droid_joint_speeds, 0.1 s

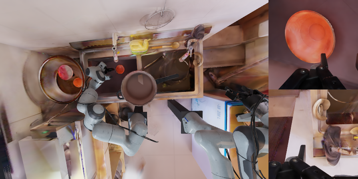R joints -3 -62 -8 -160 -3 127 -8, 351 -324 671, 47 1 -88, 1 100 2, 88. L joints 62 68 -29 -94 14 145 28, 531 551 120, 9 -37 -93, -7 92 -37, 44. Camera 436 202 1314, -12 8 -99, -5 -100 -8

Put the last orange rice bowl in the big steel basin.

[0.00, 0.00, 0.00, 0.00, 0.00, 0.00, 0.00, 0.00, -0.04, 0.07, 0.02, 0.06, 0.00, 0.02, -0.01, 0.50]
